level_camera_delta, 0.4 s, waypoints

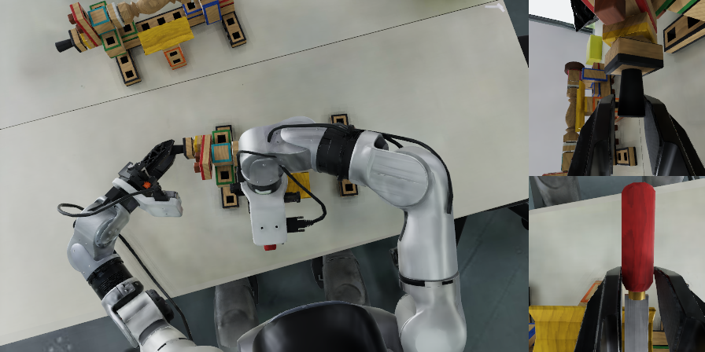R 4 722 59, 3 92 -40, -99 -2 -11, 20. L -159 745 173, 57 27 78, 4 94 -35, 18. Camera 834, 0 99 17, 100 0 0

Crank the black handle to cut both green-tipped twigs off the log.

R500500500500500500480 L498478506501500500482
